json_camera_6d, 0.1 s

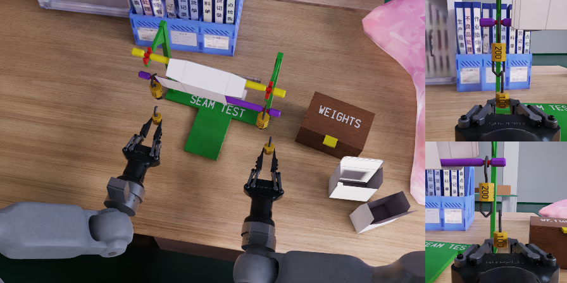R 135 25 1153, 16 -88 45, 99 14 -9, 23. L -141 -50 1184, 28 -83 49, 96 25 -12, 23. Camera 1163, 0 -39 -92
{"right": {"position": [0.135, 0.025, 1.153], "rotation": [-0.013, -0.456, -0.890, 0.986, 0.140, -0.087], "gripper": 0.023}, "left": {"position": [-0.141, -0.050, 1.184], "rotation": [0.021, -0.500, -0.866, 0.961, 0.250, -0.121], "gripper": 0.023}}

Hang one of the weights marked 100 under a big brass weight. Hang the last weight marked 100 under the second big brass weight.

{"right": {"position": [0.138, 0.020, 1.155], "rotation": [-0.007, -0.427, -0.904, 0.982, 0.170, -0.088], "gripper": 0.012}, "left": {"position": [-0.141, -0.053, 1.184], "rotation": [0.012, -0.461, -0.887, 0.958, 0.261, -0.122], "gripper": 0.012}}
